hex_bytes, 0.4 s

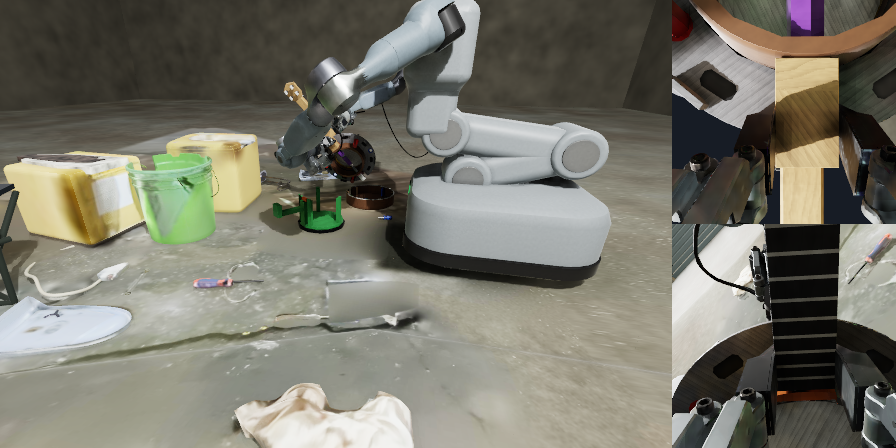R -9 238 1437, -18 30 -94, -73 59 33, 31. L -17 254 1391, 44 4 90, -73 60 33, 30. Camera 603, 0 40 92, 100 0 0

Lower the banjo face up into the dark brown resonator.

7F580C7F780980B804FFF7ED8038038007FA7FC764
